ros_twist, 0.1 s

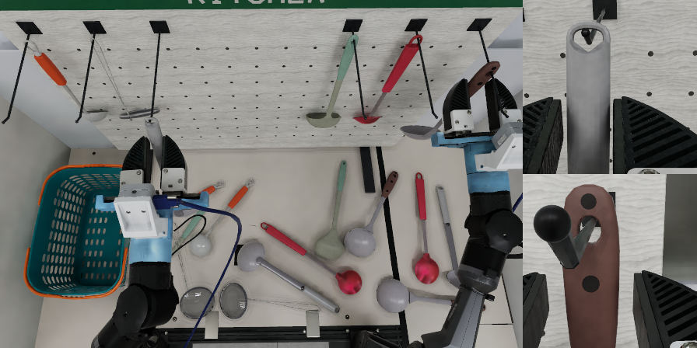R 473 -386 512, 98 0 19, 0 -100 0, 42. L 372 162 517, 100 2 3, 3 -100 -3, 24. Camera 148 4 1021, 32 -2 -95, -2 -100 1

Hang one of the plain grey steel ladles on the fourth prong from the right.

right_twist: {linear: {x: -0.077, y: 0.002, z: -0.002}, angular: {x: -0.02, y: -0.01, z: -0.03}}
right_gripper: {position: 0.044}
left_twist: {linear: {x: 0.028, y: -0.005, z: -0.012}, angular: {x: -0.02, y: 0.01, z: 0.07}}
left_gripper: {position: 0.000}
